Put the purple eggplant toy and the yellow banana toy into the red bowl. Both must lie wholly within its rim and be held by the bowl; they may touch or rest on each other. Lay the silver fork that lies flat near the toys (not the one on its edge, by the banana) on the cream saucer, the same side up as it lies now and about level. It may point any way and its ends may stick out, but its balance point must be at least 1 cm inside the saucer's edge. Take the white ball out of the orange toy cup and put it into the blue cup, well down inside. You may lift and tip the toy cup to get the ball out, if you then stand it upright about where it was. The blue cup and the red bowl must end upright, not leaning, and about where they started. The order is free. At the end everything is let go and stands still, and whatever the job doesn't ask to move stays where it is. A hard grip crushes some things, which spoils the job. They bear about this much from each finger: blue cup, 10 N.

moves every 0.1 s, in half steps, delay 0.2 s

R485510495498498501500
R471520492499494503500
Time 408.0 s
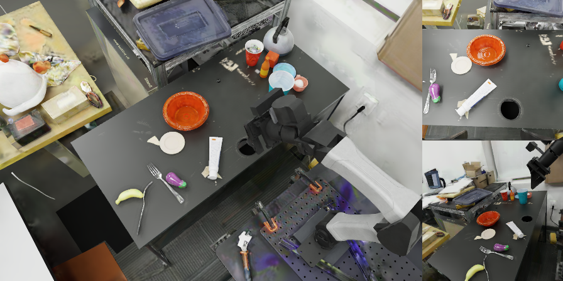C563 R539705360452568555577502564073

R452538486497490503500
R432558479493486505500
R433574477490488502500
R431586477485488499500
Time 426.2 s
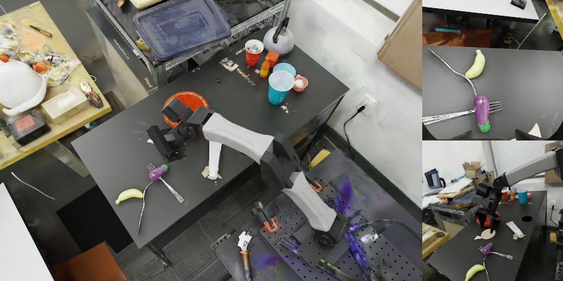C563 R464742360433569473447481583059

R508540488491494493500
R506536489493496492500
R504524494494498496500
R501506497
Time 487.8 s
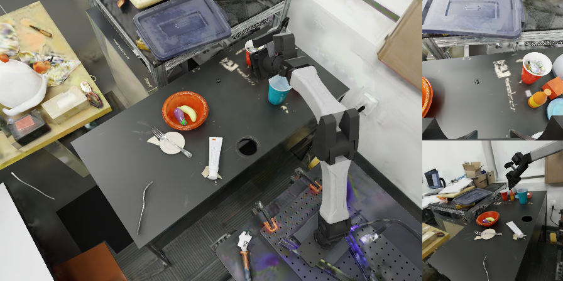C563 R551723437459565565586502551045

R579526499477514490500
R582530502476514488500
R593540507473518487500
R600556502470520488500
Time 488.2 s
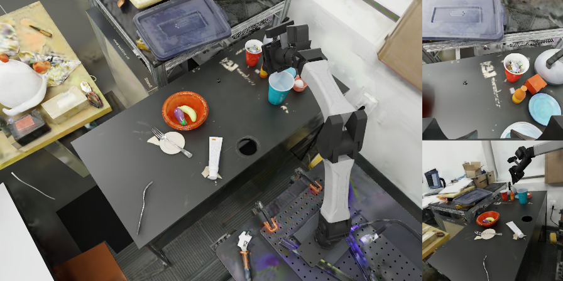C563 R561717440465565567589502545045

R577564494470516488500
R578566491473516491506
R579558493478516493506
R586550501483520494500
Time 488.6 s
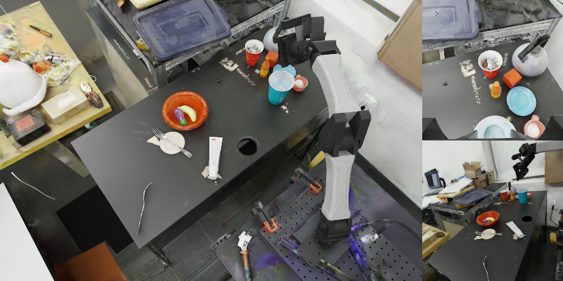C563 R575718442475570567594501534046

R595554508485522495500
R599562511485522495500
R590570510486522497500
R563586508482516498500
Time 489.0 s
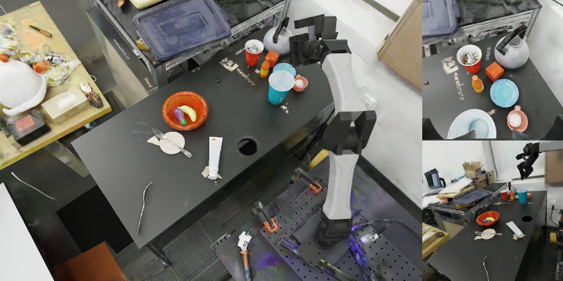C563 R589719444483571568597500525051

R537592507480510499500
R519598505480506499500
R511592506482504498500
R510576503485504499500
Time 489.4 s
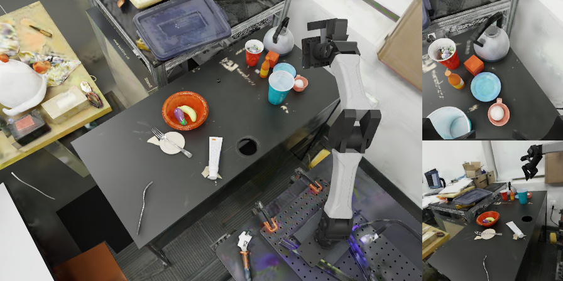C563 R598727444489575566598500517051

R505566502487502501500
R503564503487502501500
R501566504487500501500
R501570502485500501500
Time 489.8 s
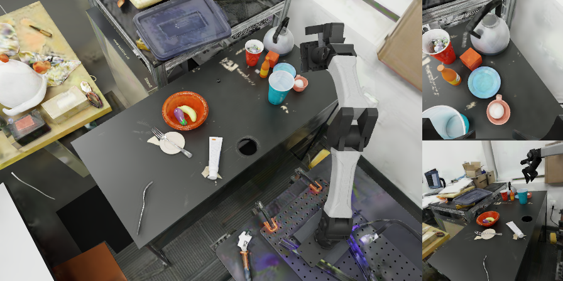C563 R598731444489576564599500517051

R503568501487500501500
R503560501487500501500
R503550503489500500500
R503548503491500499500
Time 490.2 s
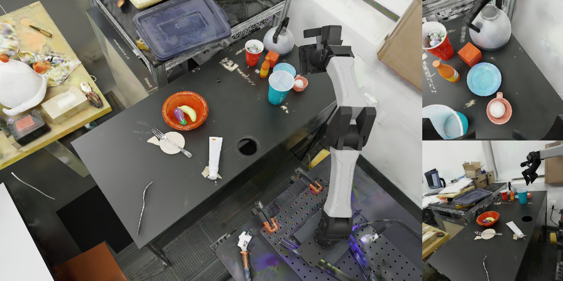C563 R598735444489578562599501517051

R503546501491500499500
R502542499491500499500
R502542499491500499500
R502540499491500499500
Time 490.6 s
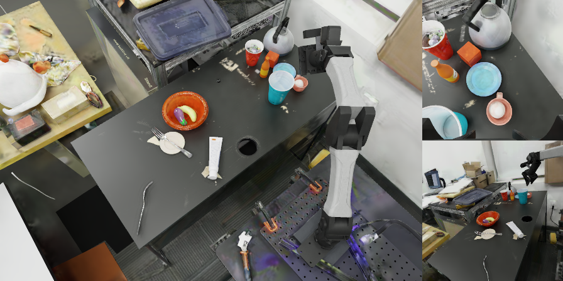C563 R598736445489578561599501517051

R502536499492500501500
R501524497
R501506497
R501492497
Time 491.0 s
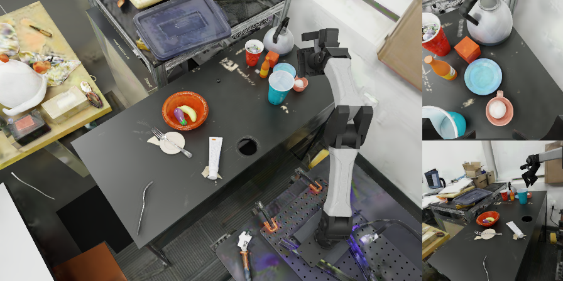C563 R598742445489581558599501517051

R501492497
R502498495
R502502493
R502502495
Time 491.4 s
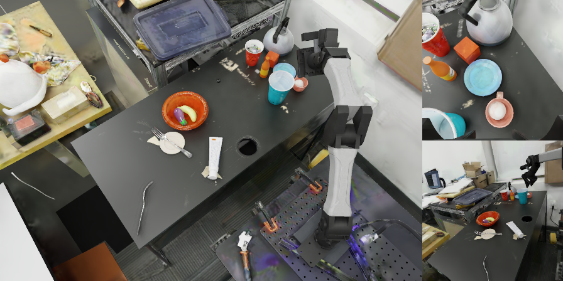C563 R598741445489580559599501517051

hold
hold
hold
hold
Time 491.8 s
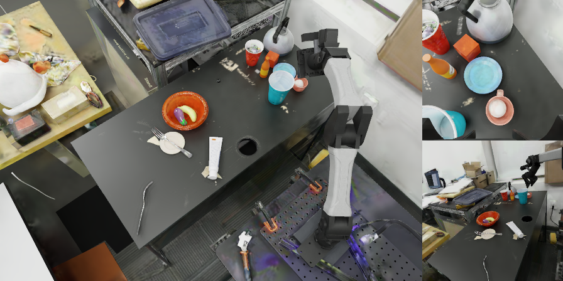C563 R598741445489581558599501516051

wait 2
R500502506504496499495
R501506513506492498495
R504514526510482498491
R505520541515472499500
R505532552518464502500
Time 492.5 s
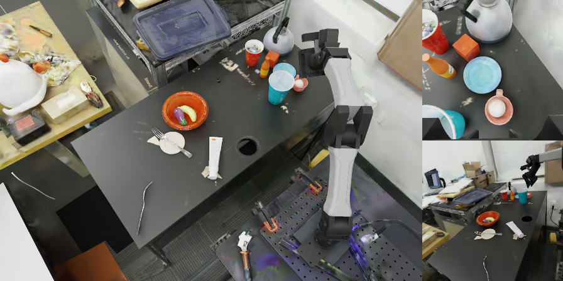C563 R599741445489581558598501518043

R503538557520462503506
R494526545518468502500
R488522535513476501500
R483516528511482502500
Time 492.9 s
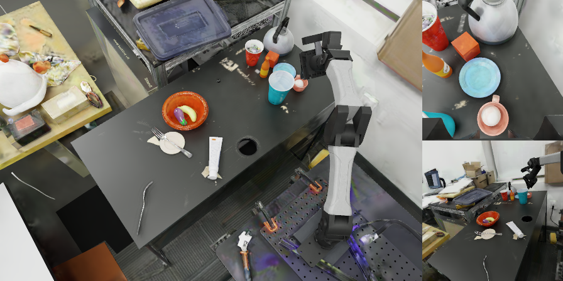C563 R602748449482579558596500529039

R484514525511484502500
R483518524510486503500
R485520521508488503500
R486524518505490502500
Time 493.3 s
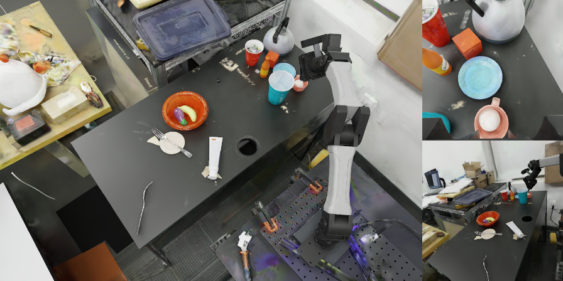C563 R602751450479579558594500533039

R488522518505492502500
R487518516505492502500
R486514514505492502500
R487508516507492502500
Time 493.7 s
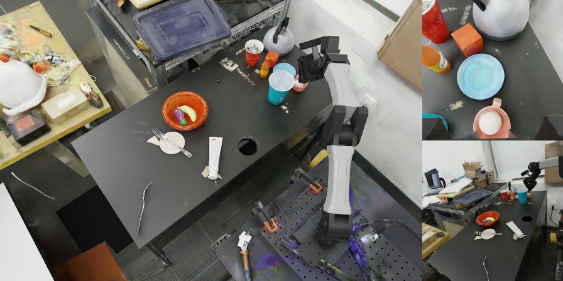C563 R601755450479580556594501534039

R487504516508492503500
R487502516508492503500
R487502516508492503500
R487502516508492503500
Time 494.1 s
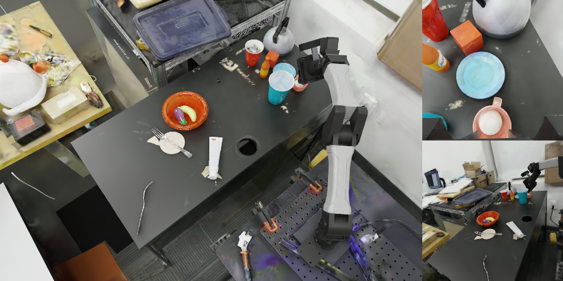C563 R601755450478580556594501534039

R489502515507494502500
R492502512506496500500
R495500508
R500500504
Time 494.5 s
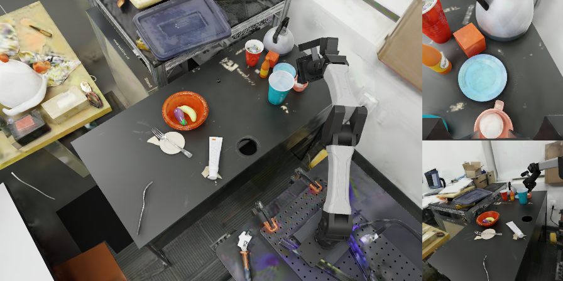C563 R600756451476578557593502536039

R499504498
R500506494
R500506494
R500506494
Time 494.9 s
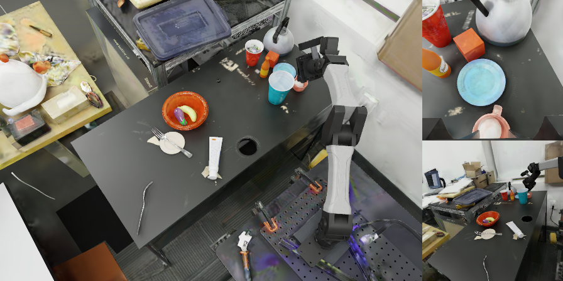C563 R601755453476577559593500537039

R500500496
R500500496
R500500496
R500500496
R500500496
R500500496
R500500496
R500500496
R500500496
R500500496
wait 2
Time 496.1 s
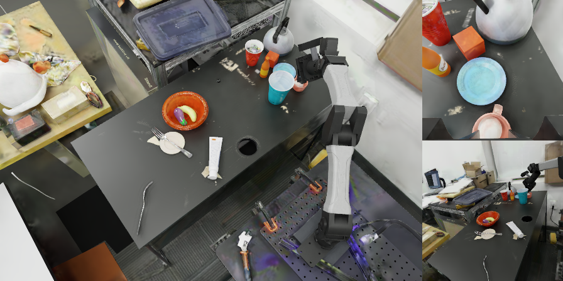C563 R601756452476577559593501537039

hold
R497498497
R493498498
R495504498498498501500
R494506500
R494512500498498501500
